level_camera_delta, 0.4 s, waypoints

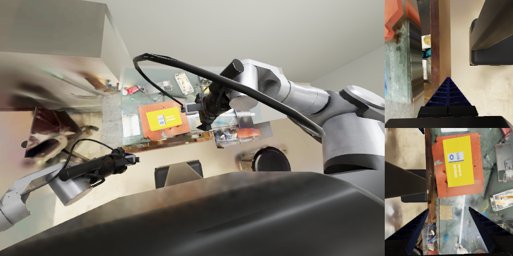R 100 501 165, -33 94 -6, -19 0 98, 103. L -228 675 -23, 37 90 24, 17 19 -97, 2. Camera 628, 16 96 21, 99 -17 0

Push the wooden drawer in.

R500500500500500500501 L504473478497501499518
